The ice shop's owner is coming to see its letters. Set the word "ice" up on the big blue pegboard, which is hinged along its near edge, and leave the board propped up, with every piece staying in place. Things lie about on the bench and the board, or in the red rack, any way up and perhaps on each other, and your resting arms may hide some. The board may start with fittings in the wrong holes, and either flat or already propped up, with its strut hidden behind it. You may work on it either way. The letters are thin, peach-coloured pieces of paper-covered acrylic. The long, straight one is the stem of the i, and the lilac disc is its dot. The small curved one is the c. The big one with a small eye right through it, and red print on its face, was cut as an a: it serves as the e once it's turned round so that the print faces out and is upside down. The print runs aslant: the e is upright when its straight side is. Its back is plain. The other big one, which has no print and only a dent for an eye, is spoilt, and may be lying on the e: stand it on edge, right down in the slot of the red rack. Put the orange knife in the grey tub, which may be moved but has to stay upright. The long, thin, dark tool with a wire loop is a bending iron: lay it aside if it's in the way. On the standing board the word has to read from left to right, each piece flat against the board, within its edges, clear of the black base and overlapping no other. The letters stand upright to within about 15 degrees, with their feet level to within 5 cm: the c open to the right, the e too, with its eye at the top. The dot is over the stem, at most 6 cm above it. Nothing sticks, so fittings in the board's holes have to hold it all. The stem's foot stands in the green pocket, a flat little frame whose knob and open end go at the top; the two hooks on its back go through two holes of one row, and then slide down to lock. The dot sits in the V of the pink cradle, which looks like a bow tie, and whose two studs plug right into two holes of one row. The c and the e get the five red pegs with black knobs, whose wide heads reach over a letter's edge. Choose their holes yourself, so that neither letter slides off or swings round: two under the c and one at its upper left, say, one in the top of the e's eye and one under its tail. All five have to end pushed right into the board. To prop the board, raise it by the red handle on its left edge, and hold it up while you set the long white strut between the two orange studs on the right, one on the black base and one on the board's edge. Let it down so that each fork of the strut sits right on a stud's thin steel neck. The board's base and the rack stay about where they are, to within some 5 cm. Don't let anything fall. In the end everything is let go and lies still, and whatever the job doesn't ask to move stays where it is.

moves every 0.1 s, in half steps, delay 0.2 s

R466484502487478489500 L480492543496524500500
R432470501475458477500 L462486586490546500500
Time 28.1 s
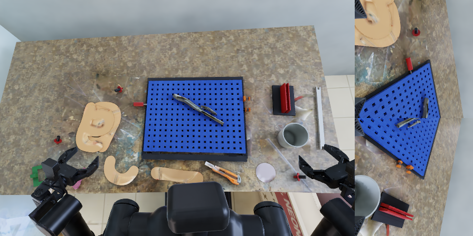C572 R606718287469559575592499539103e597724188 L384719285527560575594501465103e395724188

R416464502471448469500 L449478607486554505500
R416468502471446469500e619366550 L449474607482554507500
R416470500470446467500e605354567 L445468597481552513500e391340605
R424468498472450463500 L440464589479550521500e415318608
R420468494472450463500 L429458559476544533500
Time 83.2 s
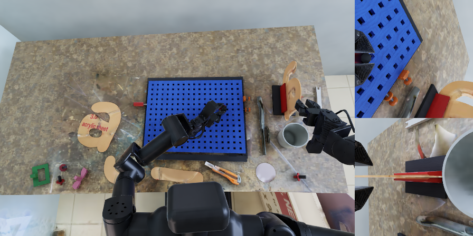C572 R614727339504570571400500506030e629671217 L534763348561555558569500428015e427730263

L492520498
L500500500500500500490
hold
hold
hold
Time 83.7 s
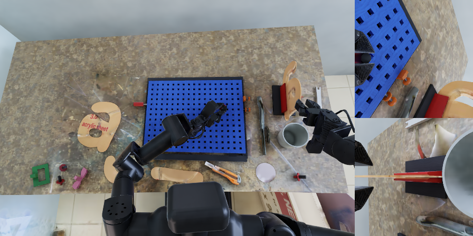C572 R614727339504570571400500506030e629671217 L534763348561554558569500428015e427729264

L494498500498500502490
L490492500496498504490
L492492500
L498492502
L502494502
L500496502
L500496502
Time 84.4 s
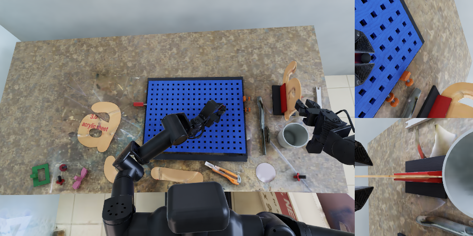C572 R614727339504570571400500506030e629671217 L533762348559557557570500428015e427728265

L500496502
L500496502
L500496502
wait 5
L498498498
L498496498
L496502500
L496508500
L496508500
L496510500e490492506
L498510500e490492506
L494510502
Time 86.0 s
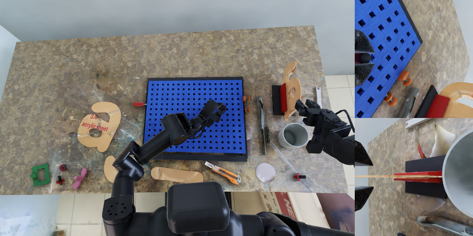C572 R614727339504570571400500506030e629671217 L533762347560556557570499428015e426728265

L496508502
L496510500
L498510500
L498510500
L498512500
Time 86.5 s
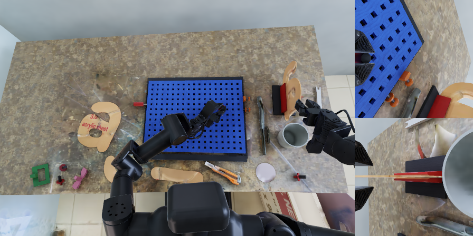C572 R614727339504570571400500506030e629671217 L533763348559556558570500428015e425728265

L498512500
L498512498
L498510498
L498512498e492494504
L498514498e492494504
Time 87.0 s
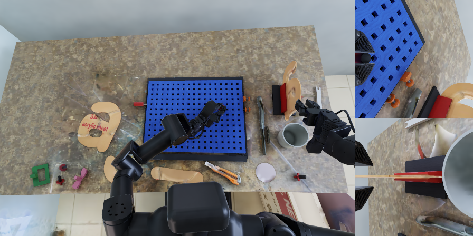C572 R614727339504570571400500506030e629671217 L533764348559556558570500428015e425728265

L496514498
L498512498
L498512498
L498512498
L498512498
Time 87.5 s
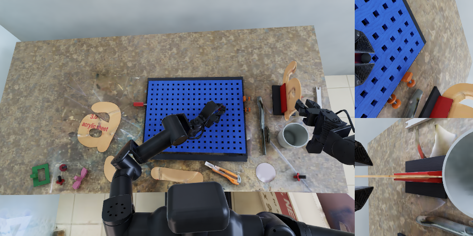C572 R614727339504570571400500506030e629671217 L533766348559556558570500428015e425727266

L498514498
L498514498
L498512498
L498512498
L498510498
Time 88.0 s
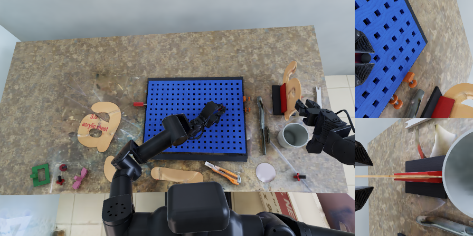C572 R614727339504570571400500506030e629671217 L533767348559556558570500428015e425727266

L496510498
L496510496
L498510496
L498510496
L498510496
L498510496
L498510496
L498504498500500502522
L500500500500500500522
L500500500500500500519
L500496502500500500508
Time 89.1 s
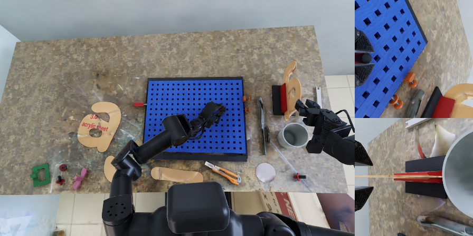C572 R614727339504570571400500506030e629671217 L533768348559556558570500428028e425727265

L500496502
L500496502
L500496504
L500496504
hold
L502496502
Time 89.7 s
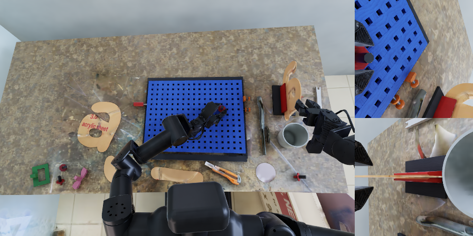C572 R614727339504570571400500506030e629671217 L533768348559557558570500428035e424727265

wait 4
L487488489
L477476477
L455474472498500500507
L441476471496502500507
L411478472490504502505
L391480473486506505500
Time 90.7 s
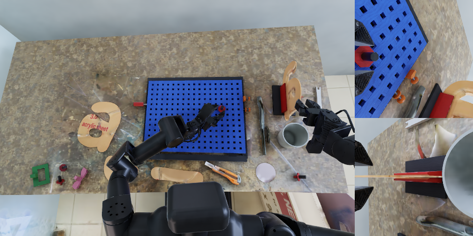C572 R614727339504570571400500506030e629671217 L526762342560557556569498427040e417726263

L371482476484506505500e414474468
L365484472482504507500e416472462
L364490464480502507500
L364494464482502507500
L362500466482500509500
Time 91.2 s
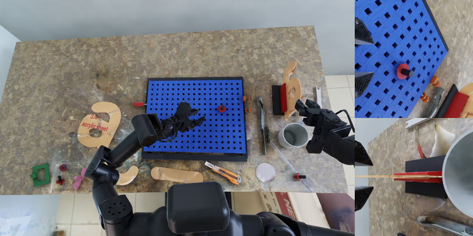C572 R614727339504570571400500506030e629671217 L498758333562567541564488424041e397719256

L364502464480498511500
L378502466482496511500e448462458
L390502469484496509500e456466460
L398504465482496507500
L392508465482494509500
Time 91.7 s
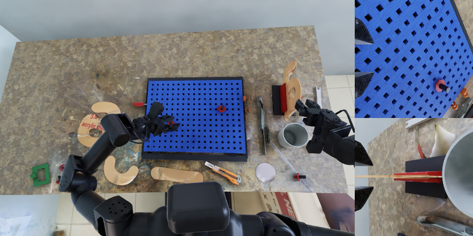C572 R614727339504570571400500506030e629671217 L469757324557577529565479427041e381706247

L376508462480492511500
L366508452479490513500
L358508451479488515500
L360508451479486515500
L359510449479484515500
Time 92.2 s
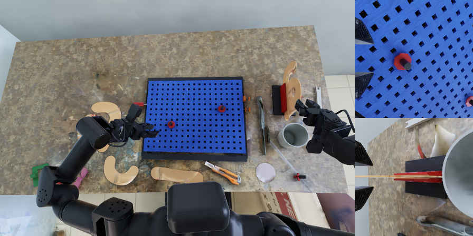C572 R614727339504570571400500506030e629671217 L440758313550585518571472435041e371692236

L361508444479484515500
L359508445479484515500
L359508445479484517500
L361508441481482517500
L365508440483482517500
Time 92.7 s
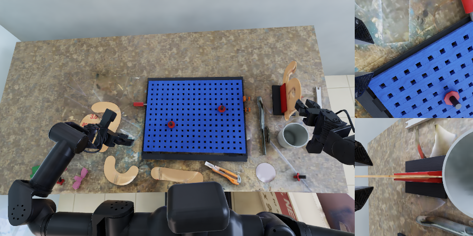C572 R614727339504570571400500506030e629671217 L407760300538592507582470450041e366672226

L361506437483480517500
L365506436483482517500e511426485
L363504434485482519500e512434489
L362506428483482519500
L366504428485482519500
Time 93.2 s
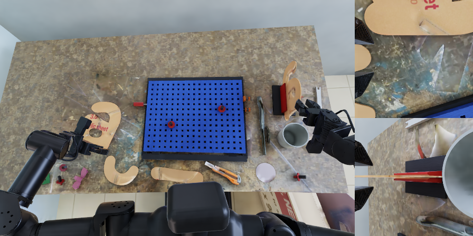C572 R614727339504570571400500506030e629671217 L375760286526597500591476467041e367656220

L369502432489482519500
L371500430489484519500
L371498430489484519500
L377498432491486518500
L379498430491486518500
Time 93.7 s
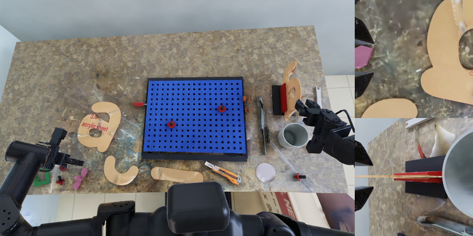C572 R614727339504570571400500506030e629671217 L343761270511599493598488483041e368649218

L383496431491488516500
L387496433493488516500
L434498459494492510500
L479502481
hold
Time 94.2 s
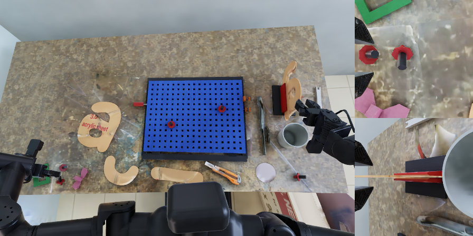C572 R614727339504570571400500506030e629671217 L317759255499599488600500494041e368649219

hold
hold
L502510496500498500500
L504518496500494500500
L506538494
L502550492
